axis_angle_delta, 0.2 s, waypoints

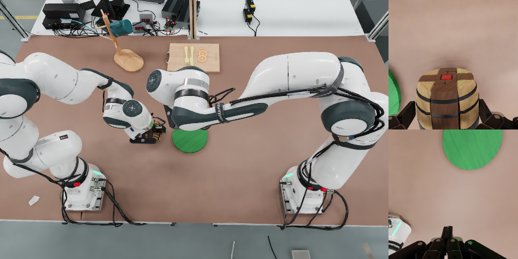R 185 -66 303, 15 -48 -87, 95 30 0, 4. L 226 207 59, 19 -3 -98, 3 100 -2, 89. Camera -281 -27 1123, 44 2 -90, 2 -100 -1

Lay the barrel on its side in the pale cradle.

right position: 0.0 0.0 0.0; gripper: 0.4
left position: 0.4 0.5 1.7; rotation: 0.02 -0.96 -0.27 3.3; gripper: 9.0
